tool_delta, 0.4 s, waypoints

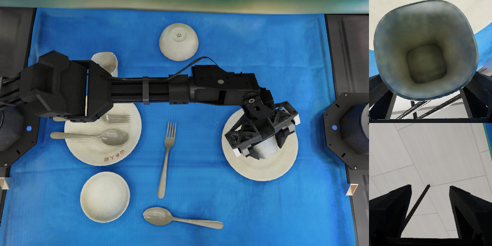R 138 469 -237, -13 95 -27, 41 30 86, 37. L 206 587 83, 41 83 -38, 86 -22 45, 52. Camera 678, 2 97 24, 100 -2 0

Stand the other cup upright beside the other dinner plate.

R500500500500500500501 L480484518497516545487
